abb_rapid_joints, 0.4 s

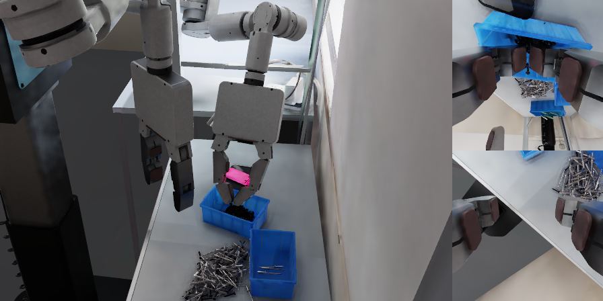R joints 16 90 -1 -96 -74 -87 -131, 361 -88 142, 0 0 -100, 71 -71 0, 101. L joints 14 78 144 57 -87 -93 57, 491 8 45, -10 -52 -85, 99 -17 -1, 15. Camera 615 -937 830, -12 82 -55, 99 15 0
T_ROB_R: MoveAbsJ [16.2,90.0,-1.3,-96.5,-73.7,-87.0,-130.9], vmax, fine, tool0;
T_ROB_R: g_MoveTo 101.0;
T_ROB_L: MoveAbsJ [14.2,78.3,144.2,57.3,-87.1,-92.7,56.6], vmax, fine, tool0;
T_ROB_L: g_MoveTo 15.5;

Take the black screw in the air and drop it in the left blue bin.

T_ROB_L: MoveAbsJ [14.3,77.9,144.2,57.7,-87.4,-92.2,56.6], vmax, fine, tool0;
T_ROB_L: g_MoveTo 15.1;
